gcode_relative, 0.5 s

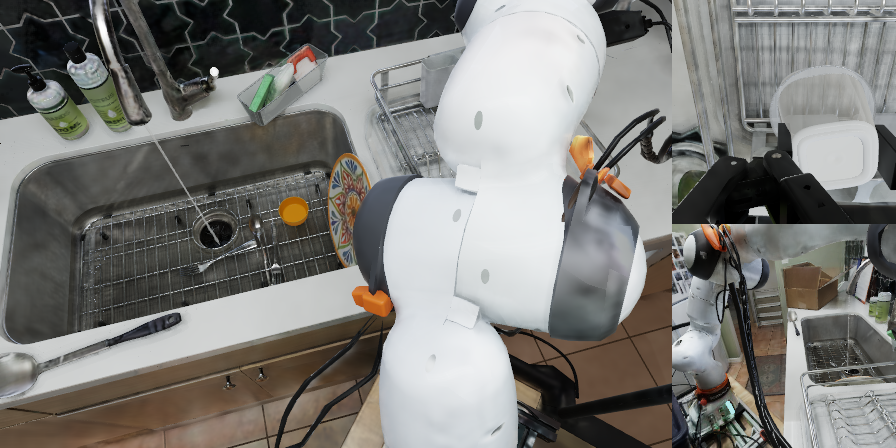R 179 -699 190, 14 -13 -98, 69 73 0, 53. Camera 136 -2 748, 25 -40 -88, -86 -51 -2

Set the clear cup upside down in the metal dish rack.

G91 G1 X-0.1 Y-0.7 Z-70.4 A0.0 B0.2 C0.2 S13.7
